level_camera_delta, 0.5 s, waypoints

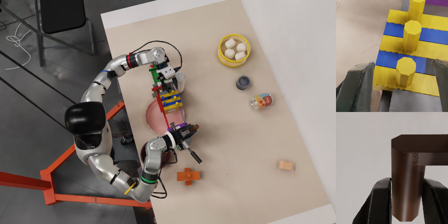R 98 1106 282, 87 20 46, -45 -6 89, 17. L 19 1228 498, 39 57 -73, -88 0 -47, 36. Camera 1413, 0 95 30, 100 0 0

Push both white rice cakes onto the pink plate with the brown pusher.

R500501500499499501483 L502516492500501500496
